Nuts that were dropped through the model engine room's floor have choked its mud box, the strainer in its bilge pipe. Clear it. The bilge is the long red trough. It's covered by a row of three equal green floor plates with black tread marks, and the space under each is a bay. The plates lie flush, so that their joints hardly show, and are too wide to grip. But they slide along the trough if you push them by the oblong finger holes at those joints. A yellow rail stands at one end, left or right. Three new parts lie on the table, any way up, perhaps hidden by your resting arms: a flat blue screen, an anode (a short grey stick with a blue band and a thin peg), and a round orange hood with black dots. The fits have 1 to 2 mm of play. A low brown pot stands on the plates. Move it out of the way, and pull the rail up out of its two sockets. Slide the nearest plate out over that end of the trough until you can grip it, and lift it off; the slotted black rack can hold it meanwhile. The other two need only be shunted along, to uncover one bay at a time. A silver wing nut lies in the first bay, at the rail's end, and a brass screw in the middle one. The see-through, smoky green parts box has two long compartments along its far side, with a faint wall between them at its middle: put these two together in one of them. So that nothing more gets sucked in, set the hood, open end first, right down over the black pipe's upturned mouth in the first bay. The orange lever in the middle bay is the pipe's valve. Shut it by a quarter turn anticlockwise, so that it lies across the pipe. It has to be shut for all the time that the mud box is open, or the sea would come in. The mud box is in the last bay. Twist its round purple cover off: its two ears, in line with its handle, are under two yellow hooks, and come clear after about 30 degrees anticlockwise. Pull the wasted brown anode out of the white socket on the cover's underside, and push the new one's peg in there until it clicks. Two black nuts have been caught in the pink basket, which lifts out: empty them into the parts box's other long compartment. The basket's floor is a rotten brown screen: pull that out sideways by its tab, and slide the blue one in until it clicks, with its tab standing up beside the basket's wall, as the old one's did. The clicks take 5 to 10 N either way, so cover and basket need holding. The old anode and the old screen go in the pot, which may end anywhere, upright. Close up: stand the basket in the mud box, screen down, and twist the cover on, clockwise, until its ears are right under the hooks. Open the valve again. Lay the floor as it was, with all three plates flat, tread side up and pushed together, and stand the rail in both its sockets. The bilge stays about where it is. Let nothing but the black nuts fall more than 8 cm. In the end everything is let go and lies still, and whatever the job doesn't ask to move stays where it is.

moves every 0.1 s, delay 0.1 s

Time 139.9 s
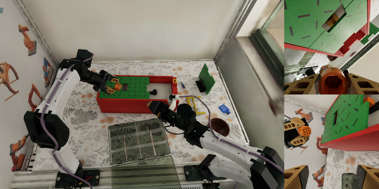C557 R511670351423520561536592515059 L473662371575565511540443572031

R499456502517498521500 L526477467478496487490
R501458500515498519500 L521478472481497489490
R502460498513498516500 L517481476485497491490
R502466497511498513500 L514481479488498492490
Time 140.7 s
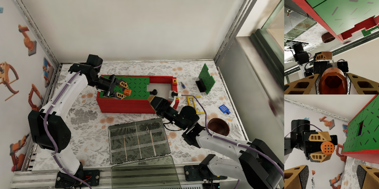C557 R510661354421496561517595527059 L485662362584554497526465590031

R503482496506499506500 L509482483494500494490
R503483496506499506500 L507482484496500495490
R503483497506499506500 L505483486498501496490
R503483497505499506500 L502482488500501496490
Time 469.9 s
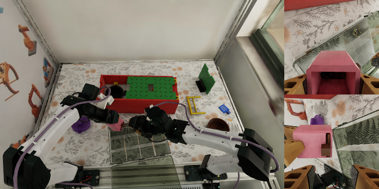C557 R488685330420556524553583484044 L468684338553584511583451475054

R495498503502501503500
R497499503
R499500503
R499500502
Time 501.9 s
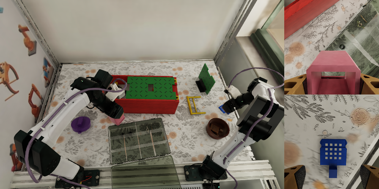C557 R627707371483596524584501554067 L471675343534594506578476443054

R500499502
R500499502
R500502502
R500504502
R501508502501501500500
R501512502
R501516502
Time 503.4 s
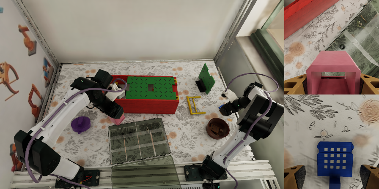C557 R627716370484596524584501554067 L471675343534594506578476443054

R501507502
R501505502
R501504502
R501503502
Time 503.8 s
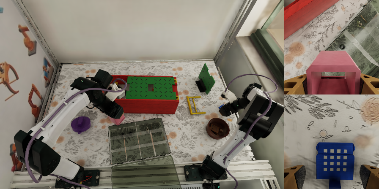C557 R627717370484596524584501554067 L471675343534594506578476443054

R501503501
R500503501
R500503501
R500503501
R500502501
R500502501
R500502501
R500502501
R500502501
R500502501
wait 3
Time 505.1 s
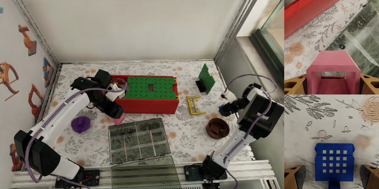C557 R627718371484596524585501553067 L471675343534594506578476443054

hold
hold
R500500500500500500460
R500500500500500500460
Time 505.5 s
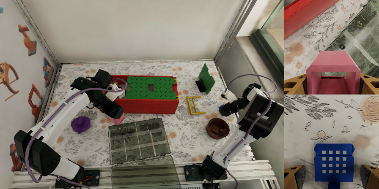C557 R627718371484595525585500552047 L471675343534594506578476443054

R499500500500500500460
R499500500500500500460
R499500500500500500460
R499500499500500500460
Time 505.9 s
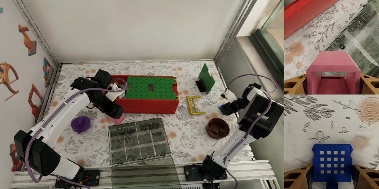C557 R627718371484595525585500552046 L471675343534594506578476443054

hold
hold
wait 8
R499497499
R499493499
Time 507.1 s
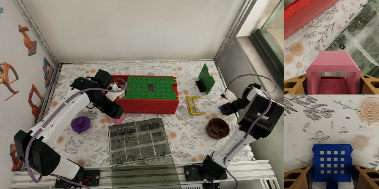C557 R627718371484595526585500552046 L471675343534594506578476443054

R498483500
R497473500
R490461500499500500490
R484449501498501500490
R473437503499502498490
R465433503498503497490
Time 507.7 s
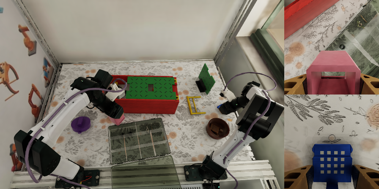C557 R623713371482596523585504552046 L471675343534594506578476443054

R457438499497504497490
R456444497496506498490
R460453494496507498490
R464457494496508497490
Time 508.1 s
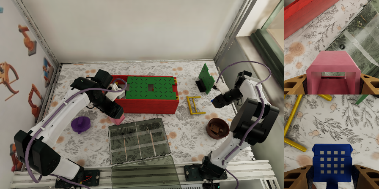C557 R605698372483597520585504552046 L471675343534594506578476443054

R469459495497508497490
R470459497498507496490
R470458498499507496490
R474461497500507496490
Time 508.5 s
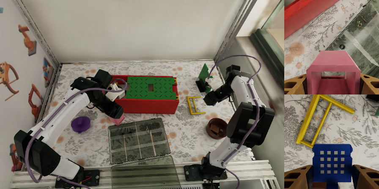C557 R594693371484597516587506549046 L471675343534594506578476443054

R473460497501507496490
R472460496501508495490
R471459497501507495490
R470458497502507495490
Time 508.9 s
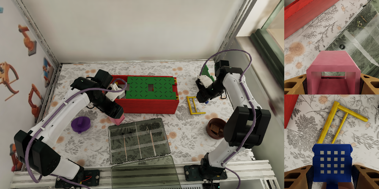C557 R582687371486598514588505547046 L471675343534594506578476443054

R471458497502508496490
R476461496502508496490
R475462496503508496490
R473464496502508496490
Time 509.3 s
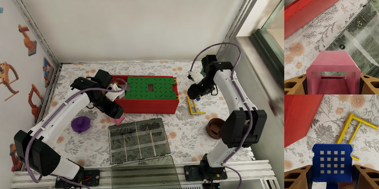C557 R570679371488598514590504544046 L471675343534594506578476443054

R472465496502508496490
R469468497503508496490
R469476498502508496490
R474483498500508496490
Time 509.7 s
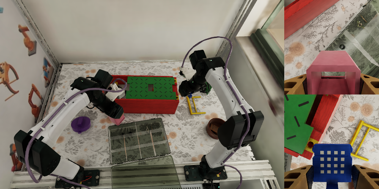C557 R557671370489598517591503542046 L471675343534594506578476443054

R474487501501509496490
R472489502502509496490
R469489502503508496490
R466489503504508497490
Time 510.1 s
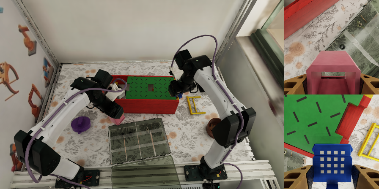C557 R544670369491598517592502539046 L471675343534594506578476443054

R467489505504509497490
R472489505504509497490
R472490506505509497490
R470490505505509497490
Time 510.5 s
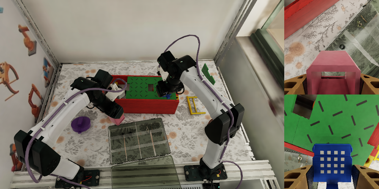C557 R530670368492598518594501535046 L471675343534594506578476443054

R468490506506508498490
R469491506506508498490
R475493506506508498490
R480492507506508498490
